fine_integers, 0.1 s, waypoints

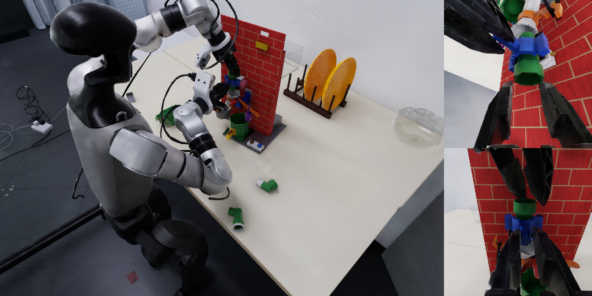R 348 19 204, 97 22 5, 22 -98 1, 11. L 391 22 234, 40 -30 -87, 56 83 -3, 27. Camera -118 -534 683, 44 54 -72, 77 -64 0
34786,1892,20380,-20488,-2302,-21611,1113,39059,2220,23417,7717,25267,-2403,2721

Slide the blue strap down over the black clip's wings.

35046,1906,20411,-20635,-2322,-21444,0,39091,2284,23469,7710,25262,-2383,0
